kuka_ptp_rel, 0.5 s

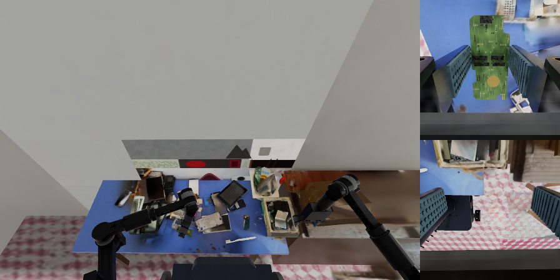R joints 20 6 -110 100 107 27, 322 -433 255, 0 2 -100, 2 -100 -2, 84. L joints 7 68 -89 105 -98 40, 355 203 78, 6 22 -97, 95 -30 -1, 41. Camera -53 25 1278, 69 2 -72, 1 -100 -2

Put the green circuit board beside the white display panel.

L: PTP_REL {A1 -4.01, A2 -0.19, A3 -0.52, A4 -3.71, A5 -1.54, A6 0.00}
L: GRIP(36.7)
